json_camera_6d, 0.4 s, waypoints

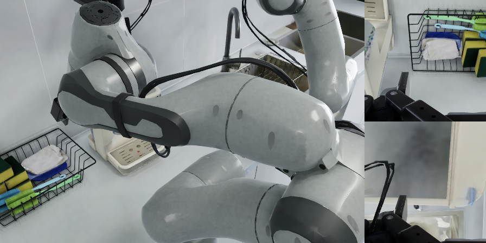R -211 -245 1145, -1 81 59, -64 -46 62, 88. L -248 -19 878, -33 48 81, -71 44 -55, 88. Camera 914, 1 -79 -62
{"right": {"position": [-0.211, -0.245, 1.145], "rotation": [-0.768, 0.374, -0.520, -0.640, -0.459, 0.616], "gripper": 0.088}, "left": {"position": [-0.248, -0.019, 0.878], "rotation": [0.621, 0.757, -0.201, -0.712, 0.439, -0.548], "gripper": 0.088}}

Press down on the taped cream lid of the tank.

{"done": true}
